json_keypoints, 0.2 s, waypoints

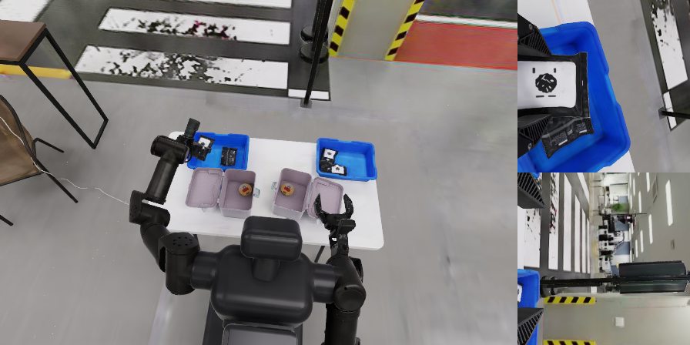R 400 -261 302, 99 10 2, 10 -99 -4, 104. L 641 343 185, 59 -17 -79, -31 -95 -2, 65. Camera -131 18 1343, 49 3 -87, 9 -100 2
{"right": {"points": [280.8, -272.7, 299.9, 393.9, -198.9, 305.1, 406.5, -322.4, 299.9]}, "left": {"points": [570.1, 363.3, 279.5, 628.0, 302.5, 183.8, 653.9, 383.3, 185.8]}}

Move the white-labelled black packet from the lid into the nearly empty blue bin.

{"left": {"points": [579.6, 352.1, 262.9, 648.8, 309.4, 168.5, 658.0, 376.3, 169.1]}}
